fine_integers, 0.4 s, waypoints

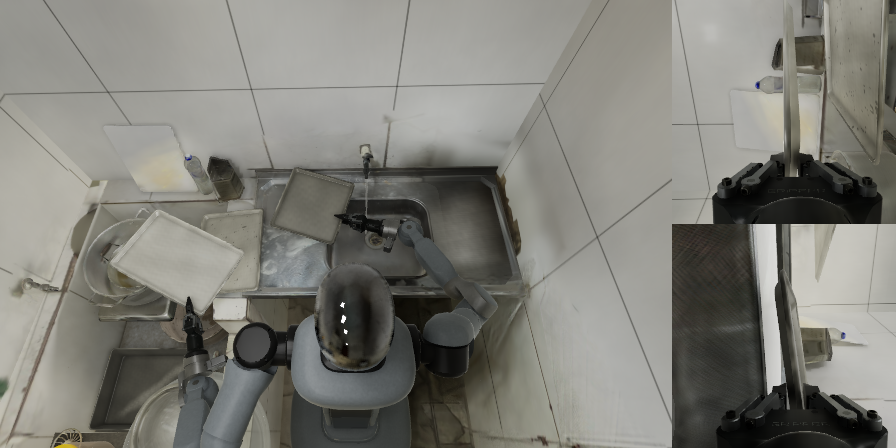R 562 43 36, 29 96 -4, 2 4 100, 17. L 202 522 122, 96 30 0, 0 0 -100, 13. Camera -172 15 1266, 50 2 -87, 0 -100 -2
56155,4271,3574,3217,21077,20266,1653,20229,52195,12246,-13348,9866,-9820,1336

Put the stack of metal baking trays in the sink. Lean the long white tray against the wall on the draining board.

55416,4193,3570,3030,21151,20356,0,20156,50835,12279,-13185,10154,-10110,0
